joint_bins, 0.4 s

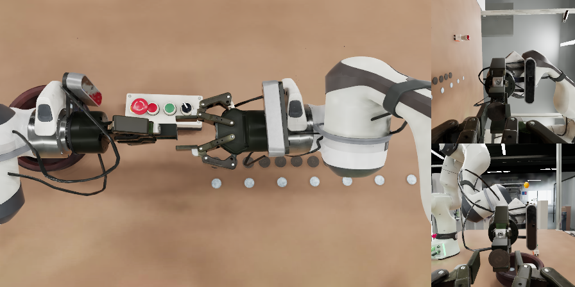R joints 21 15 4 -136 110 100 -152, 403 -63 258, -5 100 3, 100 5 1, 50. L joints -18 21 -24 -127 -121 118 67, 405 -43 257, 3 -100 -1, 0 -1 100, 27. Camera 267 -113 892, 18 -2 -98, 2 -100 2

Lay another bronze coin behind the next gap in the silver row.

128 128 128 127 128 128 128 28 128 128 128 128 128 128 128 1
